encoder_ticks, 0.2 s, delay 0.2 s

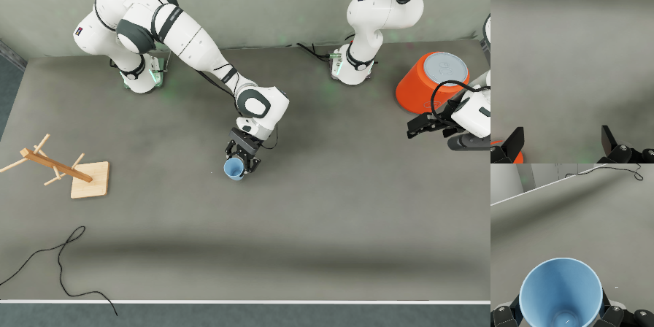R joints 56 50 2 -79 -55 105 130, 516 -47 102, 59 -54 -60, -68 -73 -2, 78. L joints -6 0 2 -94 -1 91 -3, 542 489 440, -5 -2 -100, 0 -100 2, 89. Camera 820 42 1047, -33 -4 -94, 1 100 -5
2686,2618,2070,1147,1422,3238,3523,78,1982,2046,2074,982,2036,3078,2011,89

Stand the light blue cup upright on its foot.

2704,2668,2058,1194,1396,3241,3545,38,1982,2046,2074,982,2036,3078,2011,89
